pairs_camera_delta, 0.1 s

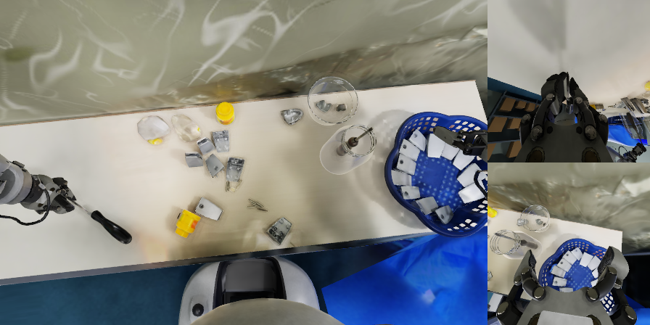R 447 -89 603, -23 -63 74, 96 -29 5, 121. L -441 94 748, 16 30 94, 54 -83 17, 5. Camera 797, 0 -22 -97

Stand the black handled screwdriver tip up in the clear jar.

R: position x=+0 y=+0 z=+0 | L: position x=-1 y=-4 z=-2 rotation rx=+0.3 ry=-0.1 rz=+0.3 grip=-5
